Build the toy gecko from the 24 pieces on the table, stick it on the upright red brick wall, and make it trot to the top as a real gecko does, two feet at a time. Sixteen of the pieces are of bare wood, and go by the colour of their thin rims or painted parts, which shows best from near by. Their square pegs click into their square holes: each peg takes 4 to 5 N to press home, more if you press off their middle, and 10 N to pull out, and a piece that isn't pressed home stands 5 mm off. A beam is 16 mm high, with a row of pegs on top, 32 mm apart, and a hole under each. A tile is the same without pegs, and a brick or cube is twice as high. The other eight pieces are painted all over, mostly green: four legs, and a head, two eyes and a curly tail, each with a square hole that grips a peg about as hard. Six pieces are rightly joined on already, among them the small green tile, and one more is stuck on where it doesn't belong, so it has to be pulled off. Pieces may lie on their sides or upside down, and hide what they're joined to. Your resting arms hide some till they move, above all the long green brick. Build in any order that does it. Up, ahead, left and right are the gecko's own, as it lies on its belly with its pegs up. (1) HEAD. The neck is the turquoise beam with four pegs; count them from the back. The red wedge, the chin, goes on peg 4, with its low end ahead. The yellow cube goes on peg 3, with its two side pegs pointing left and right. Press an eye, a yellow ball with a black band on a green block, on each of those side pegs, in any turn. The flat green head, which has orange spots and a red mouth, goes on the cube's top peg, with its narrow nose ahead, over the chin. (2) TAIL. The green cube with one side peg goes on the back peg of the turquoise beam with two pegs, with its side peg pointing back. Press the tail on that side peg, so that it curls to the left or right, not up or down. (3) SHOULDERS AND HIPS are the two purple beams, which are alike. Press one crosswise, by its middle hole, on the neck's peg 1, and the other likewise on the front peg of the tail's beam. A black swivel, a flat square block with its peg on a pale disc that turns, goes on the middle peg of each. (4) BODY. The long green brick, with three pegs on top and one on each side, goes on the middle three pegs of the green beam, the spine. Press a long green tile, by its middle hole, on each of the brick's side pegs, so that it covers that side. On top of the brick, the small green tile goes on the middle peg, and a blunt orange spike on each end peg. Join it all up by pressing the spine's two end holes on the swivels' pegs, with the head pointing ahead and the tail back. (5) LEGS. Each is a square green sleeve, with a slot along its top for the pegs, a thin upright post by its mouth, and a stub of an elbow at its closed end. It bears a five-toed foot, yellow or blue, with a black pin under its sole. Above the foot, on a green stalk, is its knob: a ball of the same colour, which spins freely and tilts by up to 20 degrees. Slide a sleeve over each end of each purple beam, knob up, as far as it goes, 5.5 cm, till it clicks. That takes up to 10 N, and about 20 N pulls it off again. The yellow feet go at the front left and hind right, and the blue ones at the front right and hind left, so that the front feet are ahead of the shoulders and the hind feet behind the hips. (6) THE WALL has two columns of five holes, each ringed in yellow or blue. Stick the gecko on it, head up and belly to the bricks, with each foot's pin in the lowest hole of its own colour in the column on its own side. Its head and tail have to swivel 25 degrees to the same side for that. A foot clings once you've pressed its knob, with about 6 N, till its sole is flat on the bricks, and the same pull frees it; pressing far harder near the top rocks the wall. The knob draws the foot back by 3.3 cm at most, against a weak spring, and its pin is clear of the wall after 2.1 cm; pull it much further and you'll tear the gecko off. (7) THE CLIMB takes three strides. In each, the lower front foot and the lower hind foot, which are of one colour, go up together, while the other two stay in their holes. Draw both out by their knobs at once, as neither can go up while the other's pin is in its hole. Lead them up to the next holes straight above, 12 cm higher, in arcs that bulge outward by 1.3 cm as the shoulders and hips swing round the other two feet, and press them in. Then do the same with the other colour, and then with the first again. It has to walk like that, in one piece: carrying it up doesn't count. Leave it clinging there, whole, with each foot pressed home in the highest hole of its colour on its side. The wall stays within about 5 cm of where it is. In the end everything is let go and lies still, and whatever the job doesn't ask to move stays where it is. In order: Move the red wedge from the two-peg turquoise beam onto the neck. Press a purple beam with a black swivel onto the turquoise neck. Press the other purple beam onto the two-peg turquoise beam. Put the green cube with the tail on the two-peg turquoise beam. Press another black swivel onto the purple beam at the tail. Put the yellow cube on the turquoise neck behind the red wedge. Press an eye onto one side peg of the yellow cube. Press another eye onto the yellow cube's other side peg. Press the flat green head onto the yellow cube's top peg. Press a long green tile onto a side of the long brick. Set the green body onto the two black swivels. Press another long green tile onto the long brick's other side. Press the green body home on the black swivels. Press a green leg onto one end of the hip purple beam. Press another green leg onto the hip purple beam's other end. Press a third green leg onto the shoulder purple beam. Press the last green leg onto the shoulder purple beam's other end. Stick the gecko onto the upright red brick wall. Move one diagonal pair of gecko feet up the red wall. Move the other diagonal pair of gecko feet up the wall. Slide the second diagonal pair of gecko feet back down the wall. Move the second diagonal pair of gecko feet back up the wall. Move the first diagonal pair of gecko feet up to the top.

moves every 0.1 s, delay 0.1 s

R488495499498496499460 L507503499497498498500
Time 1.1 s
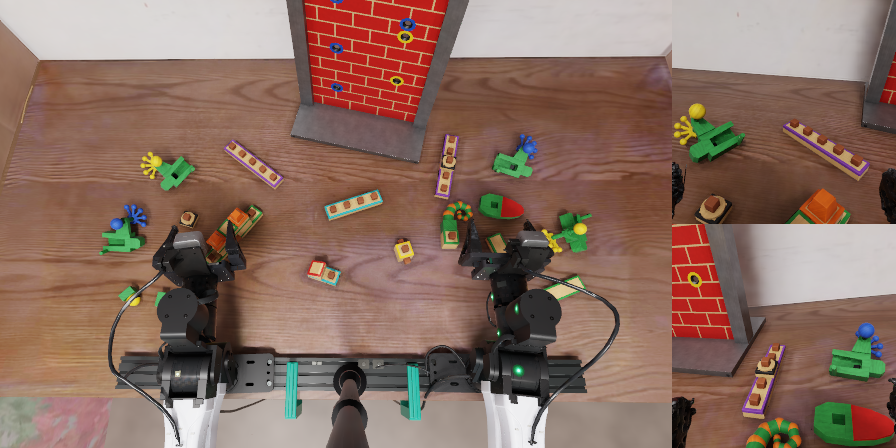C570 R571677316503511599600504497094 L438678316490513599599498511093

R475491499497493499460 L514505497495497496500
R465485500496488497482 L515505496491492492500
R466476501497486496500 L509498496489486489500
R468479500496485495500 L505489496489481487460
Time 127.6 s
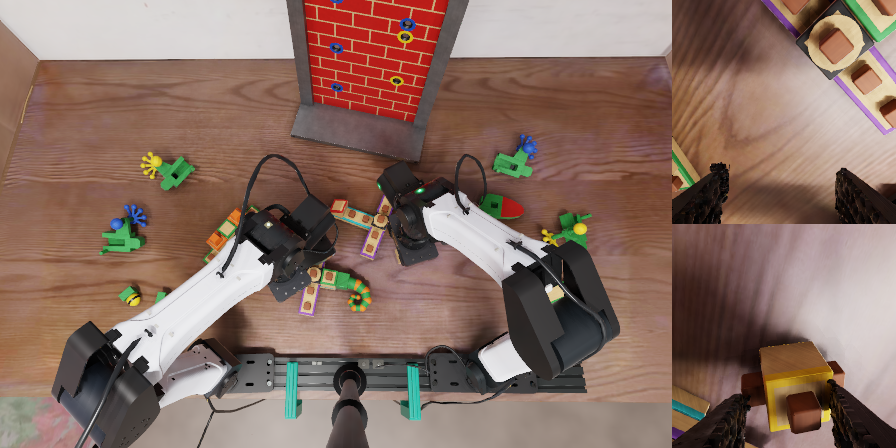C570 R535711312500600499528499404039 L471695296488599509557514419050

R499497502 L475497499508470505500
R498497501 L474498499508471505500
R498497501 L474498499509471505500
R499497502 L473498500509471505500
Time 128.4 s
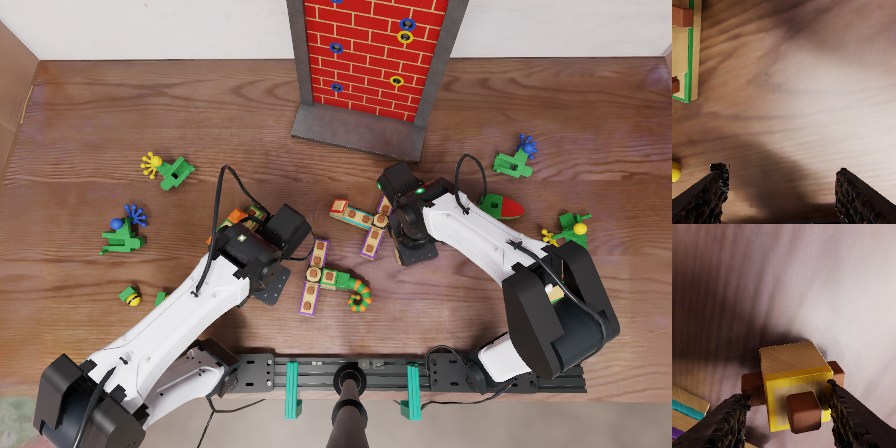C570 R535711312500600499528499404039 L459694293478597512590525463050

R499498502 L473498498510471505500
R499498502 L473498498510472506500
R499498501 L472499498510472506500
R499498501 L472499499510472506500
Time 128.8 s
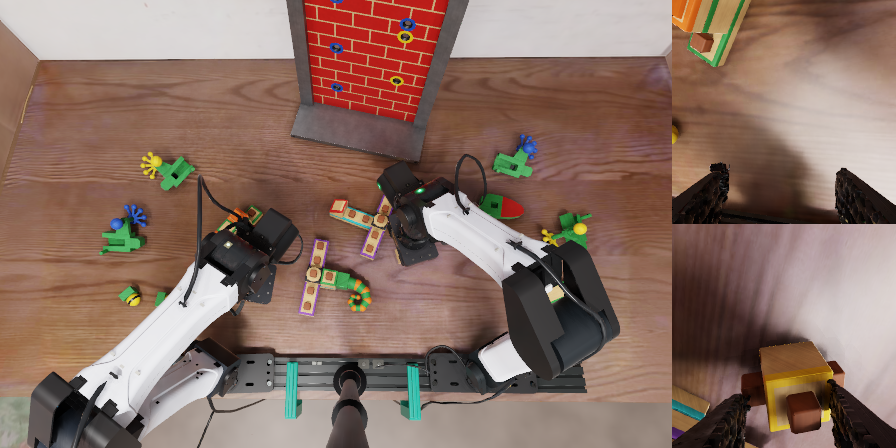C570 R535711312500600499528499404039 L453694292473595513596528491050

R498497501 L472499499511472506500
R499497501 L472499498511472506500
R499498502 L472499498511473506500
R499498502 L472499498511473506500
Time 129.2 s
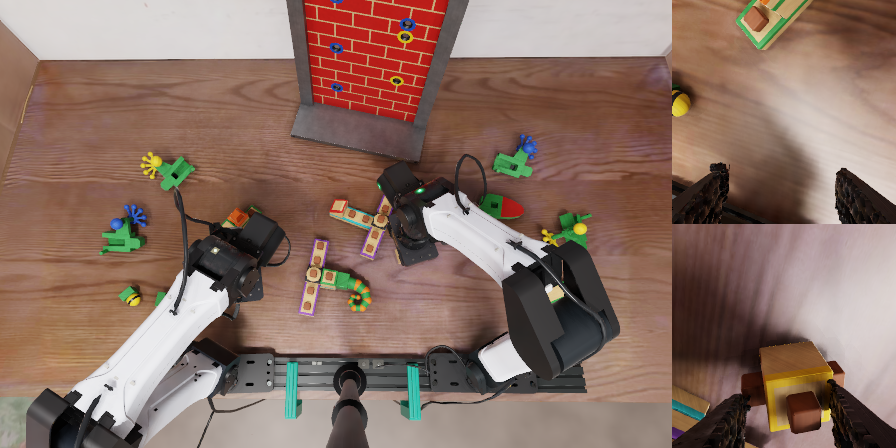C570 R535711312500600499528499404039 L445695290467594514593529524050

R499497501 L472499498511473507500
R498498501 L472499497511473507500
R498498501 L472499497511473507500
R499497502 L473499498512474507500
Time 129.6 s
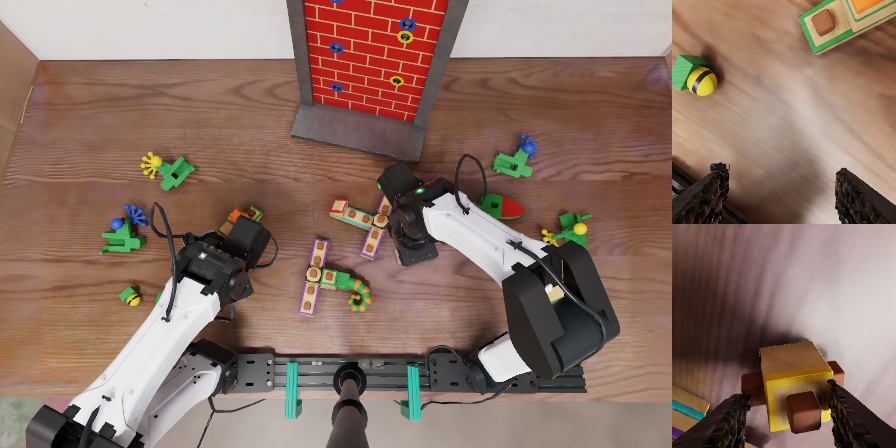C570 R535711312500600499528499404039 L439696289462592512584528547050

R499497502 L473500498512474507500
R499498502 L474500499513474507500
R498497502 L474500499513474507500
R498497501 L474500499513474507500
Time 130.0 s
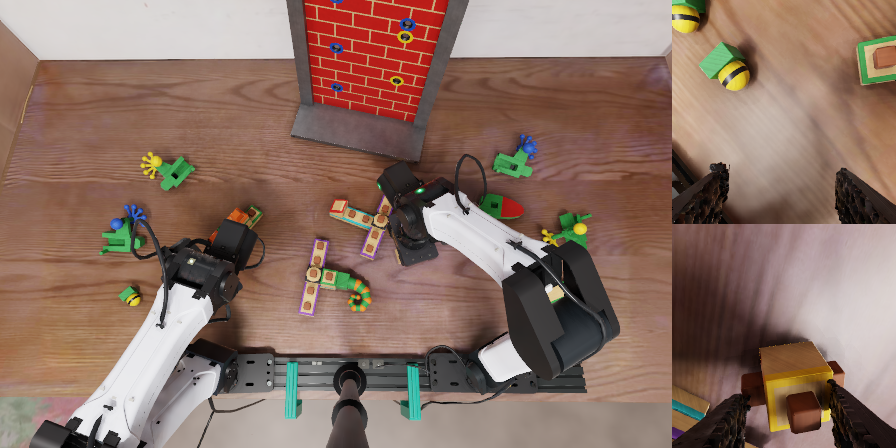C570 R535711312500600499528499404039 L432697287456589512565523572050

R499498501 L474500498513474508500
R499498502 L474501498513475508500
R499498502 L475501498513475508500
R499498501 L476501498513475508500
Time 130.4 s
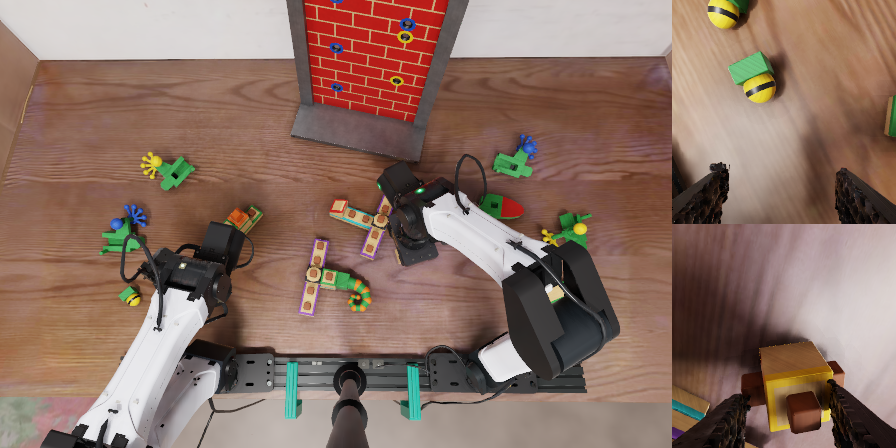C570 R535711312500600499528499404039 L427699287451586511544514589050

R498497501 L476502498513475508500
R498498501 L476504498512476508500
R499498502 L476506498511479508500
R499498502 L481504497507485507500
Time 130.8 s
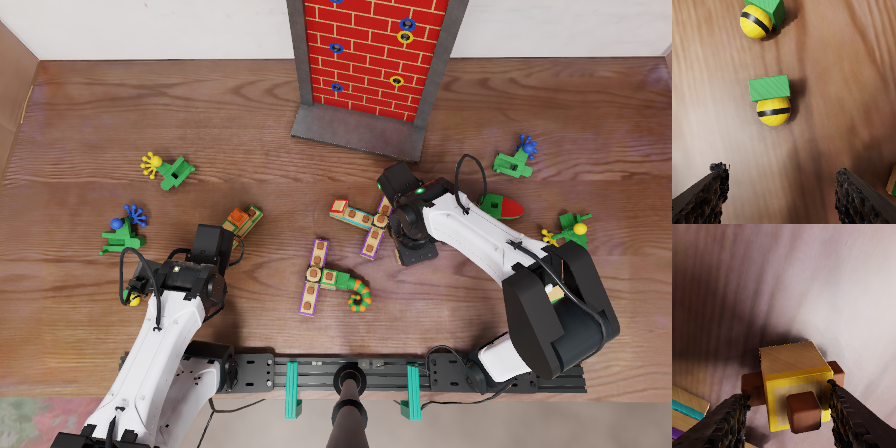C570 R535711312500600499528499404039 L422701287447584510524503597050

R499497501 L483504497502491507500
R498497501 L485504498500495506500
R498498502 L486504498499497506500
R499498502 L487504497497499505500
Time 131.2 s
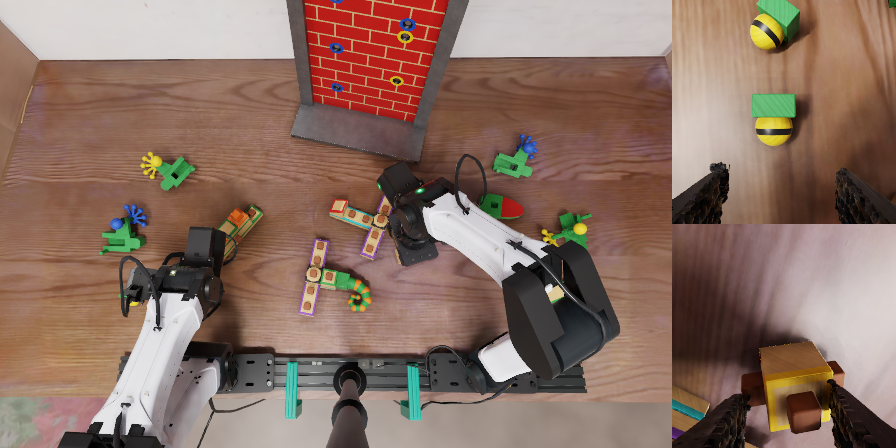C570 R535711312500600499528499404039 L419704288444582510513496599050

R499498502 L487504498497500505500
R499497502 L487505497496501505500
R498498501 L488505496495501505500
R498498501 L490503496495501505500
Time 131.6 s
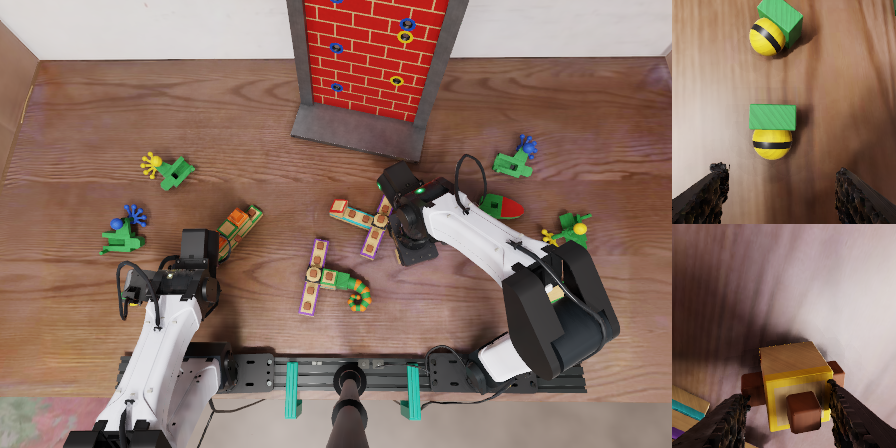C570 R535711312500600499528499404039 L417706288444582511512495599050

R499497501 L492500496496501505500
R499497502 L493499497496501504500
R499498502 L493498497496500504500
R499497502 L493498497497500504500
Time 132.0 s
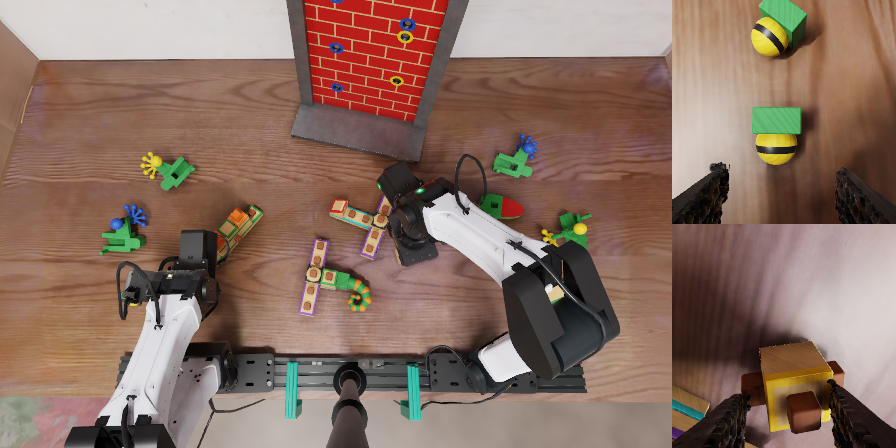C570 R535711312500600499528499404039 L416707288444582510512497599050

R498497501 L493498498497500504500
R498498501 L493498498497500504500
R499498502 L494498498497500504500
R499498502 L494498498498500504500
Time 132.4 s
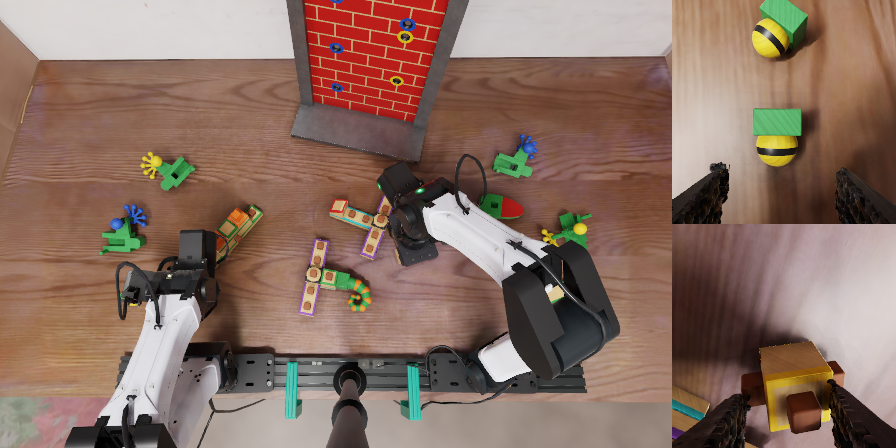C570 R535711312500600499528499404039 L416707287443582510512497599050

R499498501 L494498498498500504500
R498497501 L494498498497500504500
R499498501 L494498497497500504500
R499498502 L494498498497500504500
R499498502 L494498498497500504500
R498497501 L490503498497500504500
R498497501 L485508499498500504500
R498497502 L483512497496500504500
R497497502 L484514495494501504500
R497497502 L489510495494502503500
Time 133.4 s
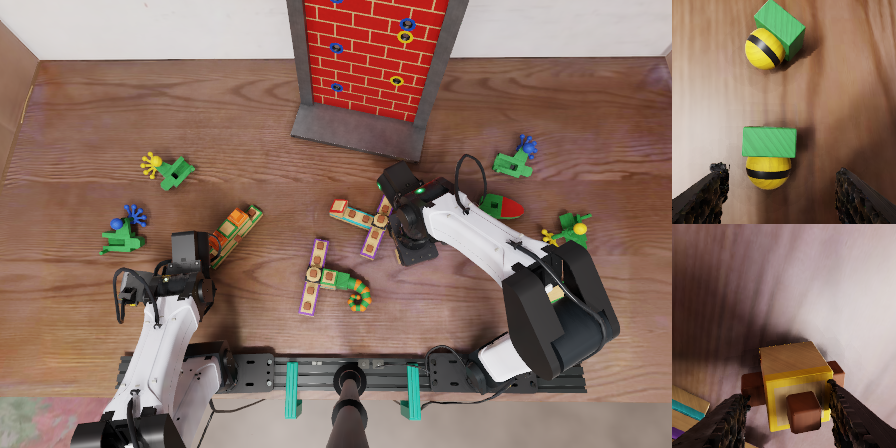C570 R535711312500600499528499404039 L412710289442581511510494599050

R497497502 L490509494494502503500
R497497502 L490508496495502503500
R497497502 L490508496495501502500
R497497502 L492507495494501502500
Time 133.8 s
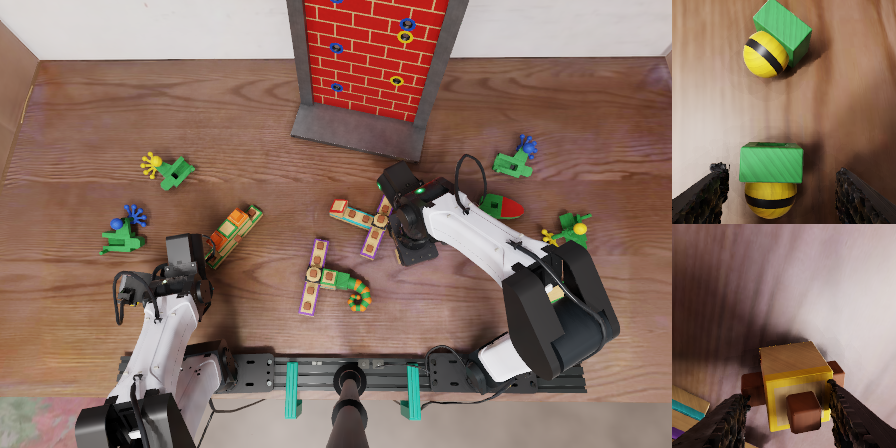C570 R535711312500600499528499404039 L410714289441580510511496599050

R497497502 L492507496495501502500
R497497502 L492507496496501502500
R497497503 L491508495495501502500
R497497504 L493506495495501501500
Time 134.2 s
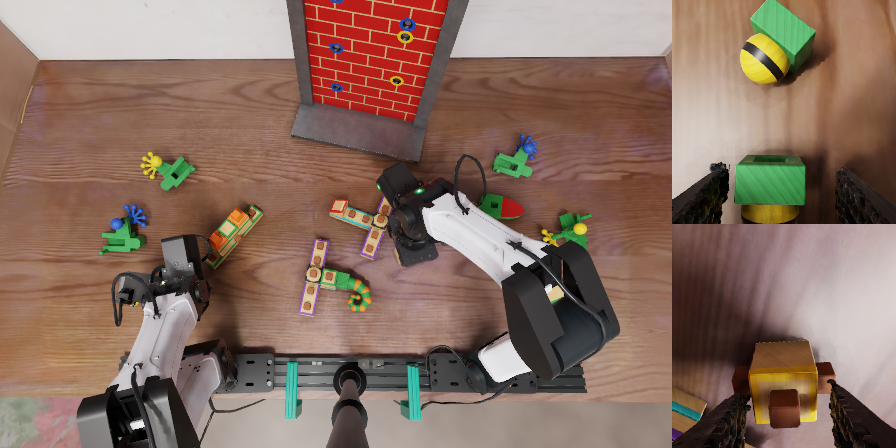C570 R535711312500600499528499404039 L409715289441580510511495599050

R498497504 L495504495495501501500
R498497503 L496502495496501502500
R499498502 L496501496496501502500
R499498502 L496501495496501502500
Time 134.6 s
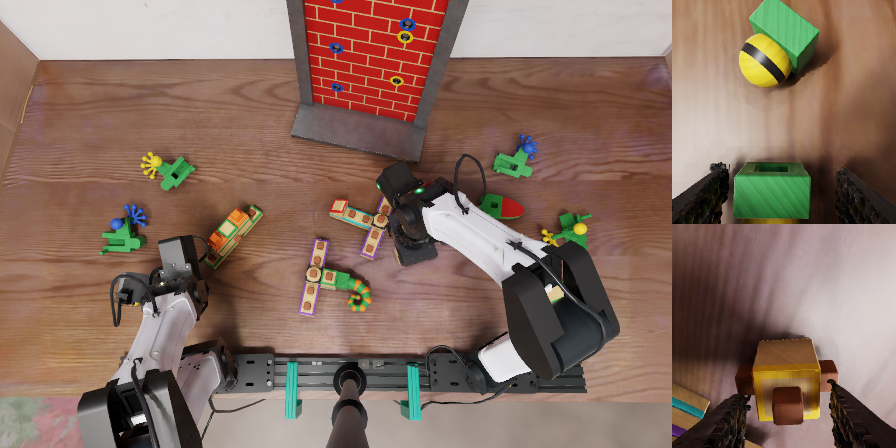C570 R534711312500600499528499404039 L408716289442581510512497599050

R499498502 L496501496496500502500
R499498502 L497500496497500502500
R499498502 L497500496497500502500
R499498502 L496500497497500502500
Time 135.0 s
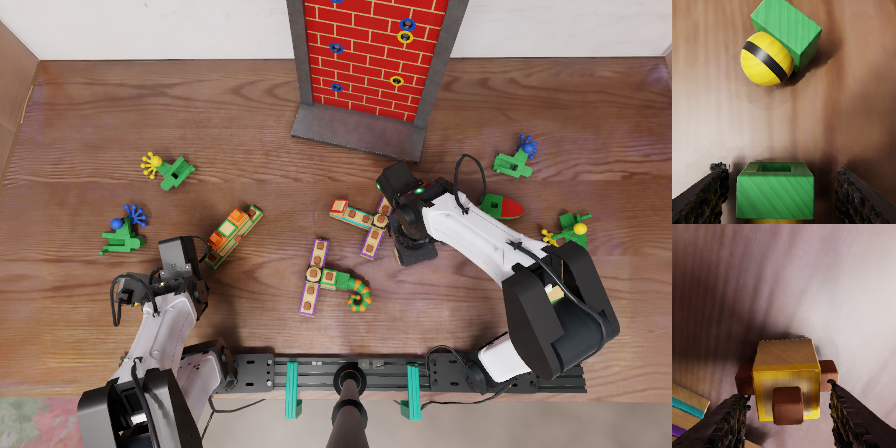C570 R534710312500600499528499404039 L408717289442581509512498599050

R499498502 L496500497497500502500
R499499502 L496500497497500502500
L496500497497500502500
L496500496497500502500
L497499497
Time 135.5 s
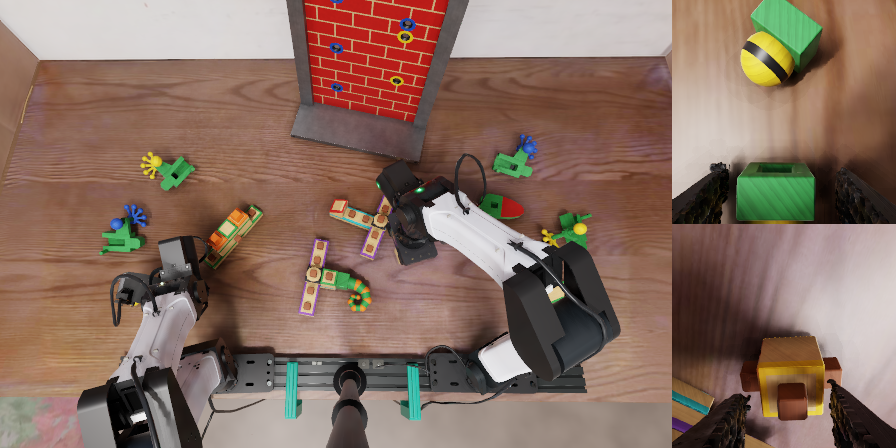C570 R534710313499600500528500404039 L408717288442581509512498599050

L497499498
L497499498
L497499498
L497498498
L497498498
L497498498
L497498498
L497498498
L498499499
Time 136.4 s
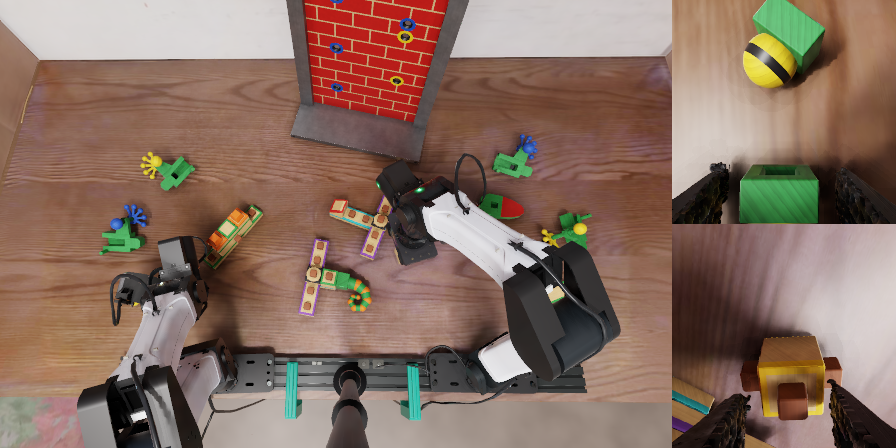C570 R534710313499600500528500404039 L407717288441580508512499599050

hold
hold
hold
hold
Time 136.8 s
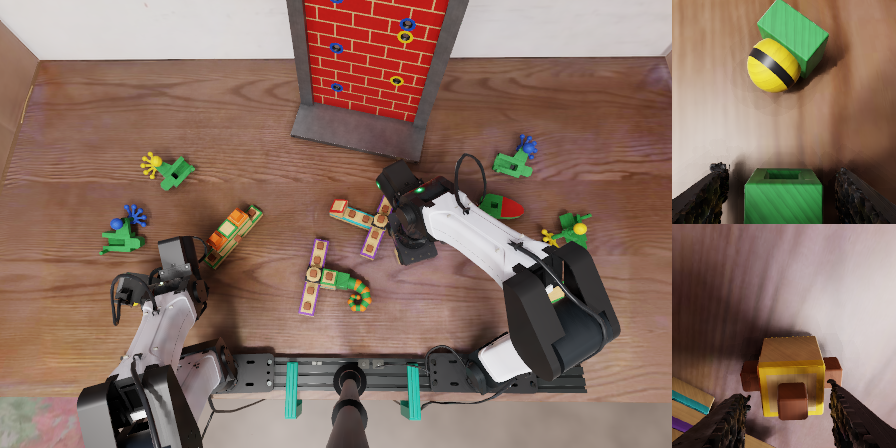C570 R534710313499600500528500404039 L407717288441580507512500599050

R500500500500500501468 L500499500500500500468
R500500499500500500468 L500499500500500500468
R500500499500500500486 L500499500500500500485
R501500499500500500495 L500499501501500500491
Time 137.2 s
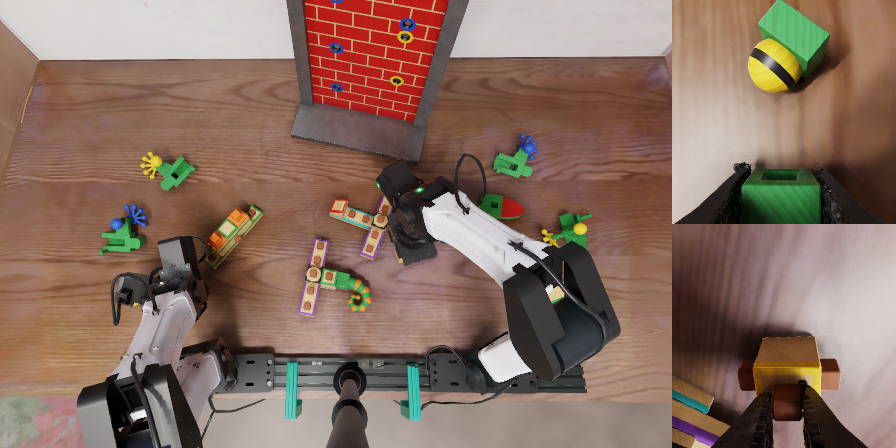C570 R534710313499600500528500404013 L407717288440580507512500599029

R501500499500500500495 L500499501501500500491
R501500499500500500495 L500499501501500500491
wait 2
R501485499
R501470499
